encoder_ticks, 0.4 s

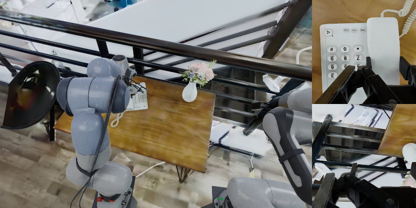R joints -1 -64 -8 -160 -4 125 -5, 345 -355 399, 47 2 -88, -1 100 1, 88. L joints -6 18 10 -124 -6 142 -6, 559 347 94, -1 -1 -100, -24 97 -1, 48. Camera -140 74 1064, 56 6 -82, 12 -99 0
2037,1323,1959,230,2005,3468,1986,88,1985,2256,2157,632,1982,3667,1984,48

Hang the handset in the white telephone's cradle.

2037,1323,1959,230,2005,3468,1986,88,1984,2284,2155,641,1982,3699,1980,9
